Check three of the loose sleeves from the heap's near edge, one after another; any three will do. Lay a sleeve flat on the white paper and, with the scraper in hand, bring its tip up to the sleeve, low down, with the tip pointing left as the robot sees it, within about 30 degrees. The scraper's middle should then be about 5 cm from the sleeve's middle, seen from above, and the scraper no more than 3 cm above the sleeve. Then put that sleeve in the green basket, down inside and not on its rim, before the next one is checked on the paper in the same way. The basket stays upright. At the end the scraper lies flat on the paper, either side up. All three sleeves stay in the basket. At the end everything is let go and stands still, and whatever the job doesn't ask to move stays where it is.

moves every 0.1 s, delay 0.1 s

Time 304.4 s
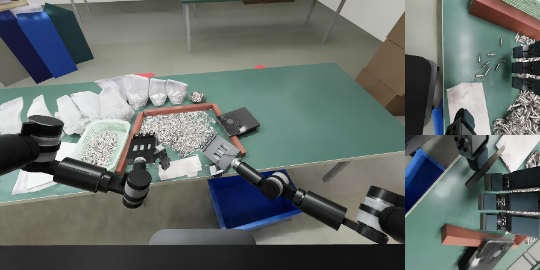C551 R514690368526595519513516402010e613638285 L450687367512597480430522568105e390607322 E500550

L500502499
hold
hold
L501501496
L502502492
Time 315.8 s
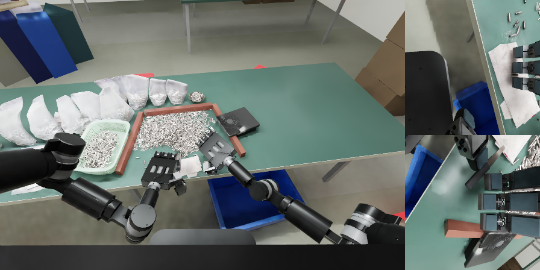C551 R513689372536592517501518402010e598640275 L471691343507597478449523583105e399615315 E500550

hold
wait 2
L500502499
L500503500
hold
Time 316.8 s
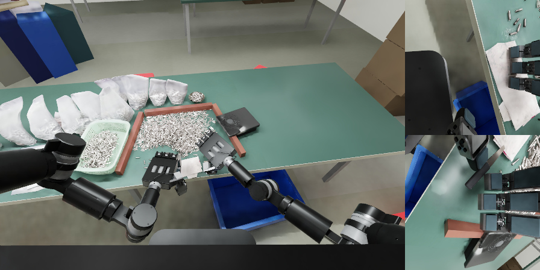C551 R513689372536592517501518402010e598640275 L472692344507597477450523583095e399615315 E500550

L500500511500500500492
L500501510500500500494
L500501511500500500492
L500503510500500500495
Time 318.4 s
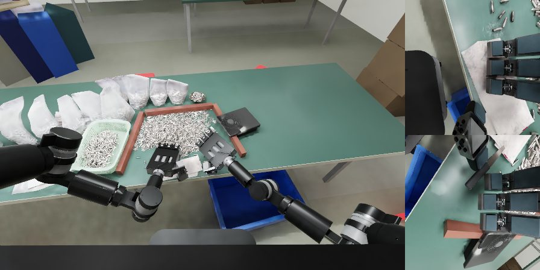C551 R513689372536592517501518402010e598640275 L472696357507597477450524584029e398612318 E500550

L500490501
L495486502
L491484502
L488487503
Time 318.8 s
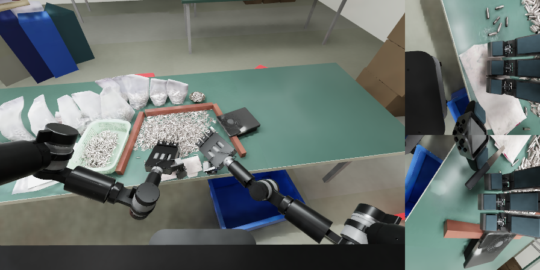C551 R513689372536592517501518402010e598640275 L470690358508597477450524583029e396610320 E500550

L487490503
L492495502
L498499501
hold
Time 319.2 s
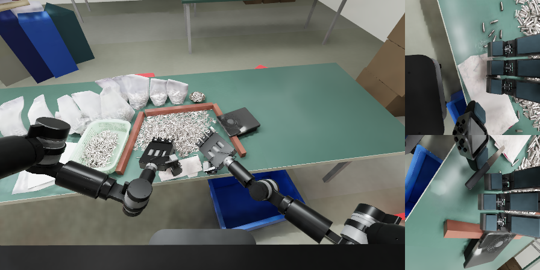C551 R513689372536592517501518402010e598640275 L467688359508597477450524583029e392607322 E500550

hold
L494497502
L489493503501499500500
L476485508502498500500
L466478511502498500500
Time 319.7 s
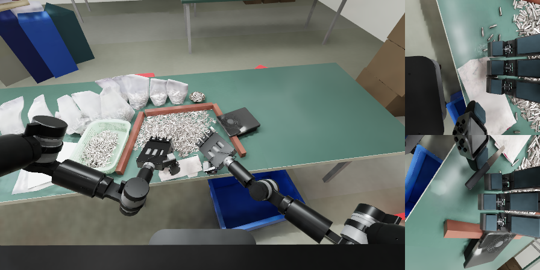C551 R513689372536592517501518402010e598640275 L463685360508597478450523583029e388605323 E500550

L455472515503497500500
L449468517503496500500
L444473519503496501500
L442478519503496500500
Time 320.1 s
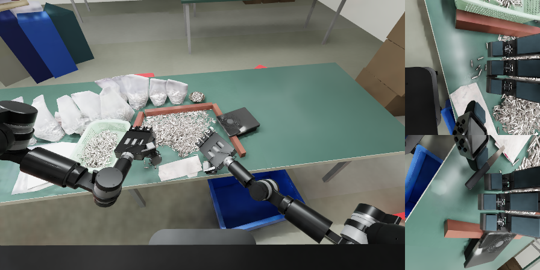C551 R513689372536592517501518402010e598640275 L441672367508598482445519581029e369595325 E500550

L440487520503496500500e448484485
L439495520503496500500e450489479
L437499519503496500500
L438499519503496501500
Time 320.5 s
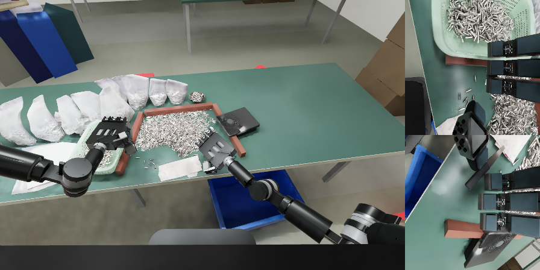C551 R513689372536592517501518402010e598640275 L415669375510599487441517579029e350587319 E500550

L439500519503496501500
L440500519504496501500e467491474
L453508514503497501500e478500479
L466518509
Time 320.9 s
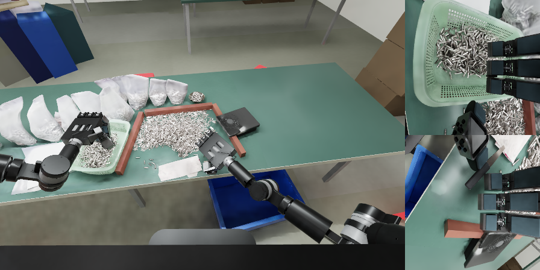C551 R512689372536592517501518402010e598640275 L390669383510599493436512576029e339584312 E500550

L483526504
L495530501
L500525500
L501519499
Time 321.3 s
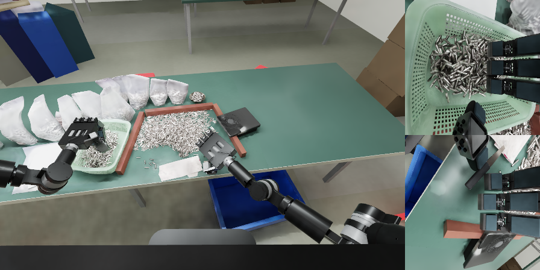C551 R513689372536592517501518402010e598640275 L386679384510599492436512576029e339587311 E500550

L501509500
L501502500
hold
hold
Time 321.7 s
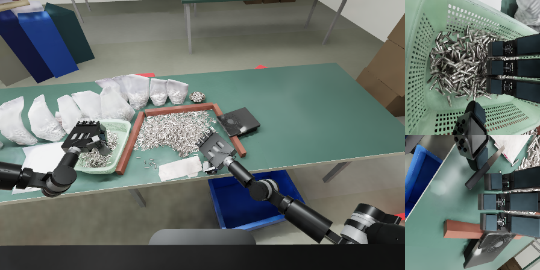C551 R513689372536592517501518402010e598640275 L386683384509599492436512576029e341590311 E500550

L501500495501500500511
L503499489500500500511
L505498485500500500518
L505497483500500499517
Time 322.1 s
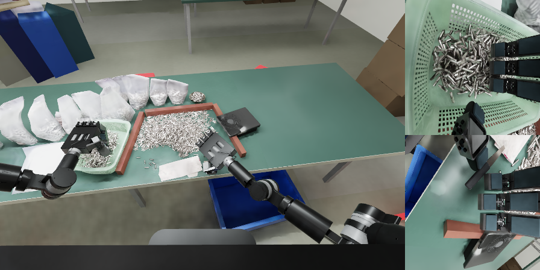C551 R513689372536592517501518402010e598640275 L388682380510599493436512576052e341590311 E500550

L505495482500500500525
L504494483500500500521
L503480487500500499505
L501466490
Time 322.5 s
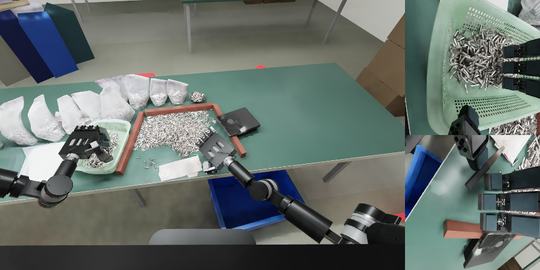C551 R513689372536592517501518402010e598640275 L390678372511599492437513576076e340589310 E500550

L518467490500496500510
L537473487499493500509
L553487484497492498514
L559498486497490498514e551541518
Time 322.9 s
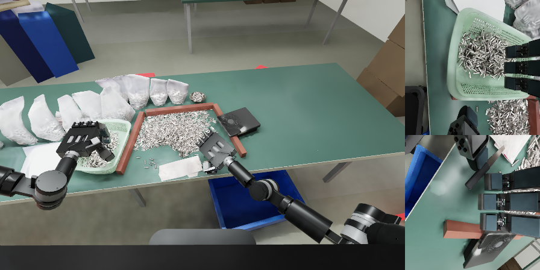C551 R513689372536592517501518402010e598640275 L400667368510599492431512571090e343589312 E500550

L562502486497490498500e560544514
L562503484497491498500
L562502485497490498509
L563503485497490498509
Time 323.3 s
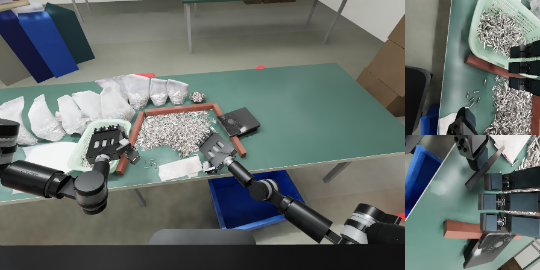C551 R513689372536592517501518402010e598640275 L429667362514599490420517558104e372607317 E500550

L557516487497487498500
L552529490496484498500
L538532493496486499500
L528530494496489499500
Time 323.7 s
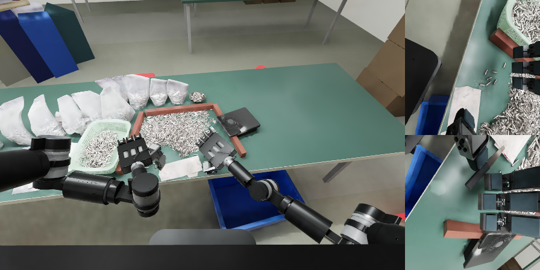C551 R513689372536592517501518402010e598640275 L450677358519598488411522539105e400617312 E500550

L517525495498493500500
L510521494
L508517495
L506513496
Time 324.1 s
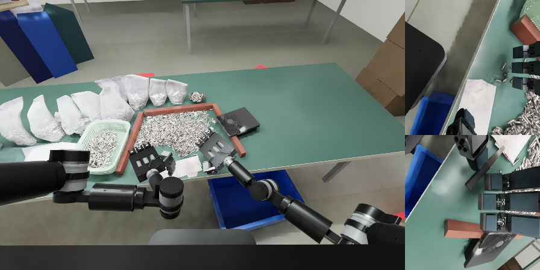C550 R513689372536592517501518402010e598640275 L454686356519598488408522533105e411621306 E500550

L503507498
L501502499
hold
hold
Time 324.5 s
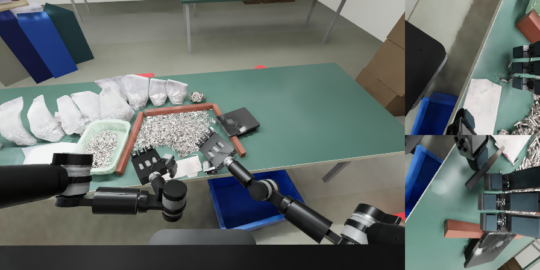C550 R513689372536592517501518402010e598640275 L455688355519597488408522533105e413622304 E500550

L503500497
L505501495
L507501493499500500500
L508501492
L508502492
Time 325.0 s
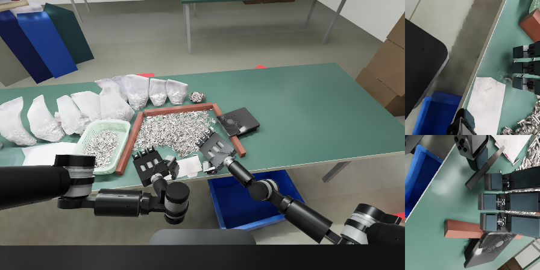C550 R513689372536592517501518402010e598640275 L458688353519597487408522533105e415622302 E500550

L508503492
L507504496
L505505501
L506504503
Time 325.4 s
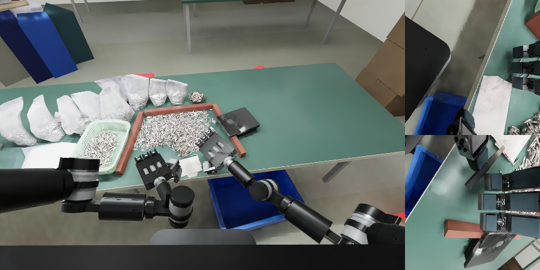C550 R513689372536592517501518402010e598640275 L460690351519597487408522532105e418622300 E500550

L508502504
L509500505
L508500505
L502500506
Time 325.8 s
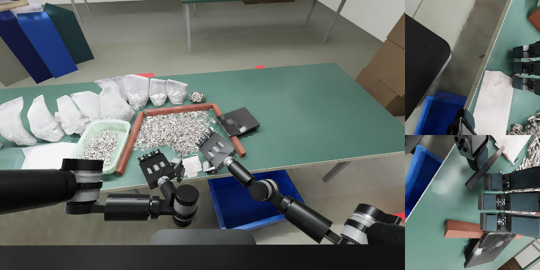C550 R513689372536592517501518402010e598640275 L463691352518597487408522532105e421621299 E500550

L497500506
L497500503
hold
hold
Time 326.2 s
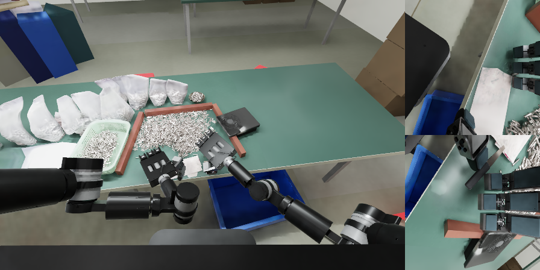C550 R513689372536592517501518402010e598640275 L463691354519597487408522533105e422621299 E500550

hold
L501504500
L501507500499500499500
L501503500
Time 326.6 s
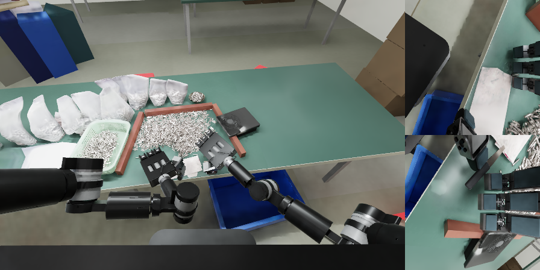C550 R513689372536592517501518402010e598640275 L463692355519597487408522532105e422621299 E500550

hold
L497499506500500500493
L493498512500500500493
L492499512500500500493
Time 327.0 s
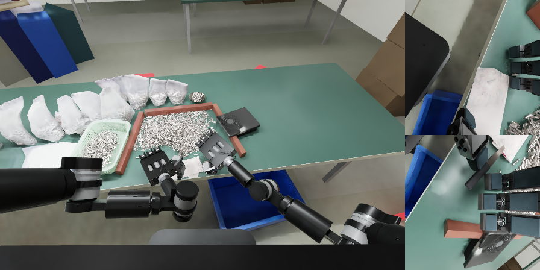C550 R513689372536592517501518402010e598640275 L463692356520597487408523532097e421621300 E500550

L493500511500500500491
L494501510500500500494
L494501510500500500492
L495503509500500500495
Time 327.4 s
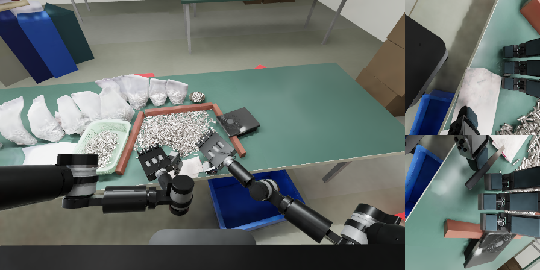C550 R513689372536592517501518402010e598640275 L460692361520597486408523533080e418620303 E500550

L495504509500500500492
L495504508500500500494
L495504508500500500493
L495504507500500500494
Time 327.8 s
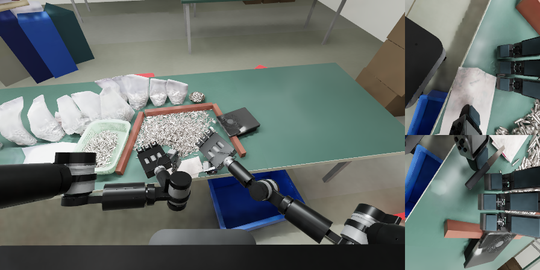C550 R513689372536592517501518402010e598640275 L458693364519597486408523533062e417620304 E500550

L496504507500500500492
L496503506500500500494
L496502507500500500492
L496504507500500500494
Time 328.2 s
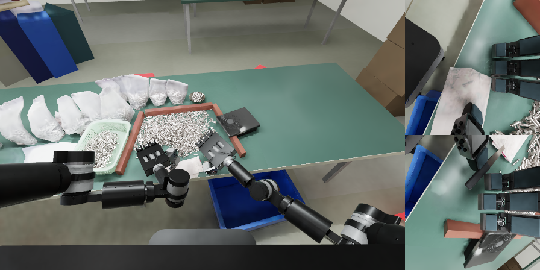C550 R513689372536592517501518402010e598640275 L456695367519597486408523533047e416620304 E500550

L496504507500500500492
L497502505500500500494
L498500503500500500492
L499494501
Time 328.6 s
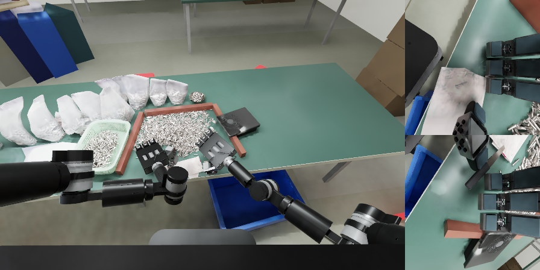C550 R513689372536592517501518402010e598640275 L455696369519597486408523533029e415620305 E500550

L500489501
L504487503
L507485505
L510487506
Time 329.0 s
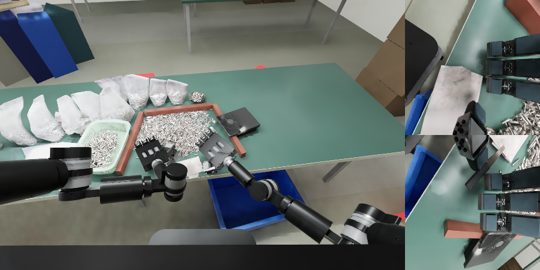C550 R513689372536592517501518402010e598640275 L455691371519597486408523532029e415618307 E500550

L511490507
L507494504
L502498501
hold
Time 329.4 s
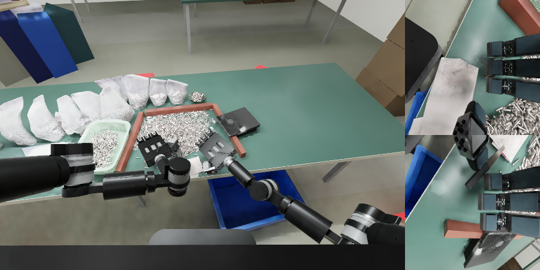C550 R513689372536592517501518402010e598640275 L458688373520597487408523532029e417616308 E500550

hold
L503501498500504500500
L506501495500507500500
L513502488500514500500
L517503483500521500500
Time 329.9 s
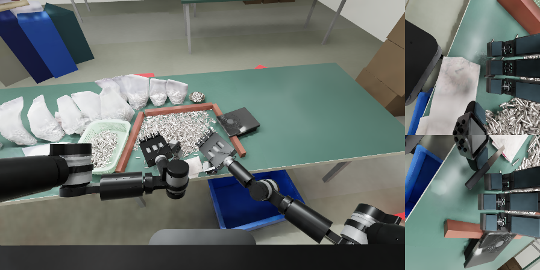C550 R513689372536592517501518402010e598640275 L462687370518597484413523543029e412617309 E500550

L521504479501527500500
L524505476501530501500
L522504478500527501500
L519503482500523500500
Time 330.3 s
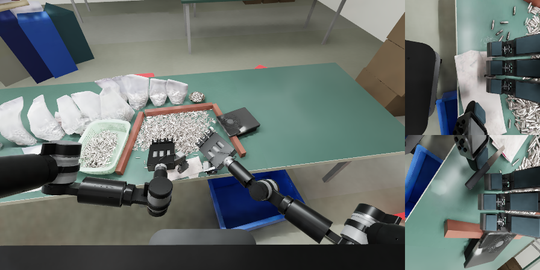C551 R513689372536592517501518402010e598640275 L472690360510597478438523575029e401618311 E500550

L512507489500515500500
L506511494500508500500
L502512497500504500500
L500512499
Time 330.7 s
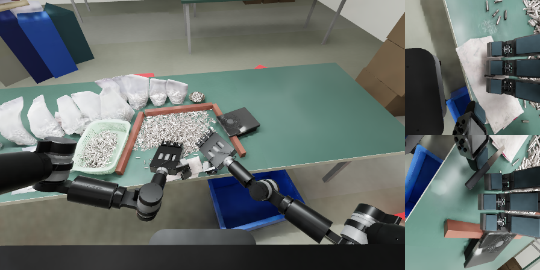C551 R513689372536592517501518402010e598640275 L476693357507597477450523584029e397617313 E500550

L498501488500500500520
L496490477500500500520
L497489477500500500524
L497491479500500500519
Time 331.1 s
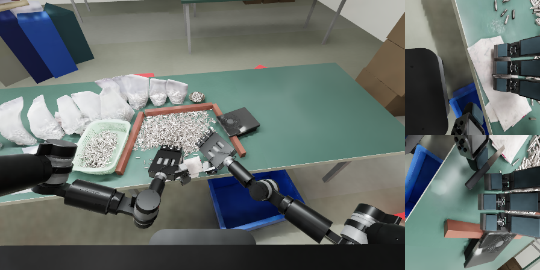C551 R513689372536592517501518402010e598640275 L475692351507597477451523584056e396618312 E500550

L497492481500500500524
L497494482500500500518
L498495488501500500524
L499497492500500500519
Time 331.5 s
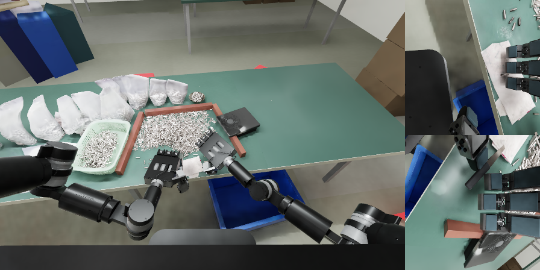C551 R513689372536592517501518402010e598640275 L473689343507597478450523584101e395619311 E500550

L500498496500500500505
L500500499
hold
hold
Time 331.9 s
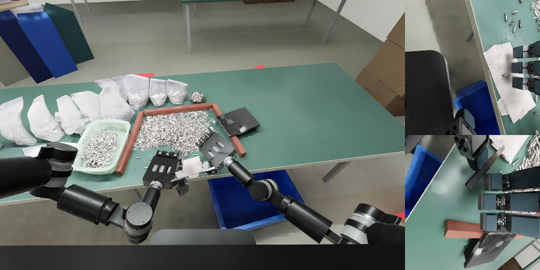C551 R513689372536592517501518402010e598640275 L473688342507597478450523584106e394619310 E500550

hold
L499493500
L498486499
R494501499 L479487492
R488502497 L458490486
R474503493 L451493485
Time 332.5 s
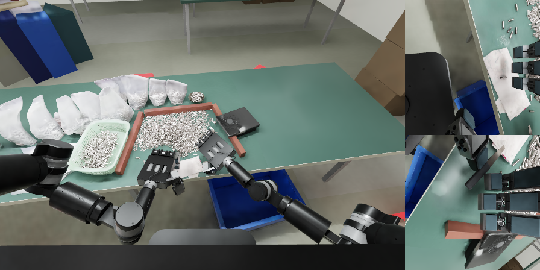C551 R511690371535592516501517402010e595639275 L464683338506597478451523584105e388618312 E500550

R461503490 L452493485
R453503487 L465495489
R451503487 L478498494
R462502491 L490499497
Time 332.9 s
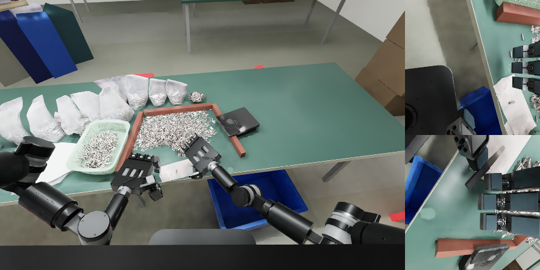C551 R495692367536592516501517402010e584637275 L450681334506597478450522584105e376615313 E500550

R474501495
R484502498
R490503499
R493503499
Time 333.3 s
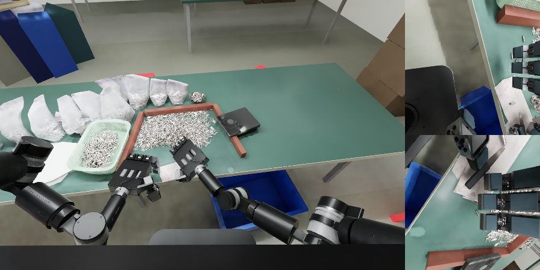C551 R485693365536592517501518402010e574634277 L449680333506597478450522584105e375615313 E500550

R493503499
R496502500
hold
hold
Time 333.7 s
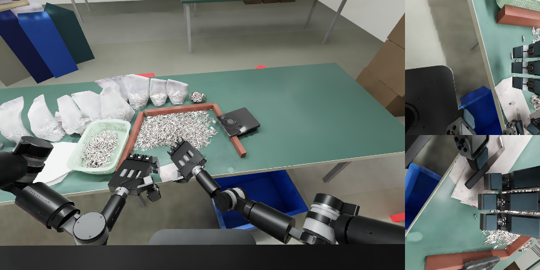C551 R483694365536592517501518402010e572632278 L449680333506597478450522584105e375615313 E500550

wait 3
R504497500 L506501502
R509493500500499500500 L511502504
R520493501 L524502509
R533496503500499499500 L535503513
